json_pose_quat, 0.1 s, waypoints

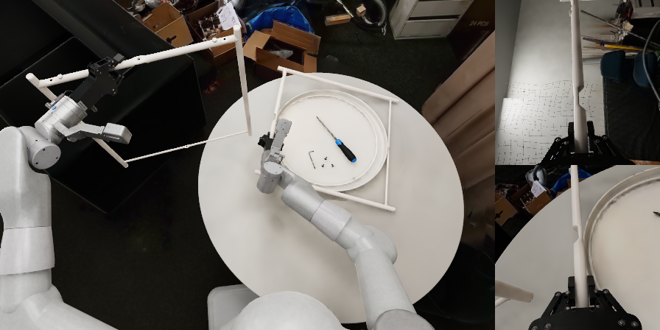R 664 -99 91, 83 -18 -52, -31 -93 -17, 16. L 653 283 541, 74 -67 5, 1 -6 -100, 16. Camera 128 49 1113, 39 -4 -92, -11 -99 0
{"right": {"position": [0.664, -0.099, 0.091], "rotation": [0.003, 0.854, -0.182, 0.488], "gripper": 0.016}, "left": {"position": [0.653, 0.283, 0.541], "rotation": [0.280, -0.292, 0.625, -0.668], "gripper": 0.016}}

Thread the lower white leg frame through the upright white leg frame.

{"right": {"position": [0.658, -0.129, 0.173], "rotation": [-0.070, 0.835, -0.222, 0.499], "gripper": 0.000}, "left": {"position": [0.654, 0.282, 0.541], "rotation": [0.280, -0.292, 0.624, -0.668], "gripper": 0.000}}
